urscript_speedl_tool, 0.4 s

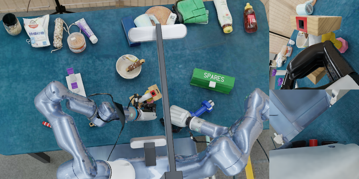R 155 1467 361, -27 89 -37, -81 -1 58, 34, tips -7 94 119, -23 119 144, -25 79 89, -39 79 74, -58 82 68. L 35 1382 475, -10 42 90, 57 77 -30, 23, tips 3 97 118, 24 117 143, 24 77 86, 39 75 74, 56 75 66. Camera 1474, 0 94 35, 100 0 0

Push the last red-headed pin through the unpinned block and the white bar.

speedl(in_tool([0.000, 0.000, 0.001, 0.02, -0.01, -0.01]), a=5) # right
rq_move(255) # right
set_thumb([0.005, 0.012, -0.019]) # right
set_index([0.002, -0.024, -0.008]) # right
set_middle([0.000, 0.000, 0.000]) # right
set_ring([0.000, 0.000, 0.000]) # right
set_little([0.000, 0.000, 0.000]) # right
speedl(in_tool([0.000, 0.000, 0.000, 0.00, 0.00, 0.00]), a=5) # left
rq_move(255) # left
set_thumb([0.000, 0.000, 0.000]) # left
set_index([0.000, 0.000, 0.000]) # left
set_middle([0.000, 0.000, 0.000]) # left
set_ring([0.000, 0.000, 0.000]) # left
set_little([0.000, 0.000, 0.000]) # left
